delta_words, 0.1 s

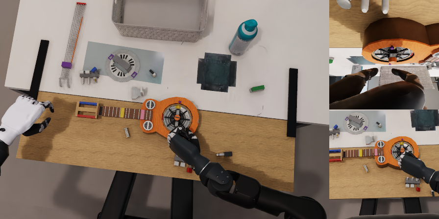R 61 942 130, 11 65 75, -99 1 13, 25, tips -16 95 167, -16 144 177, -33 104 137, -39 104 115, -53 104 115. L -345 863 158, 52 85 -3, 45 -25 85, 21, tips 42 109 147, 41 159 145, 50 116 106, 63 116 91, 86 113 82. Camera 1038, 0 98 20, 100 0 0

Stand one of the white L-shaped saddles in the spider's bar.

R right 16 down 12 near 35 tipaway 2 ccw 2 close 1t500500500 L right 0 tipaway 0 open 1t500500500i500500500l500500500
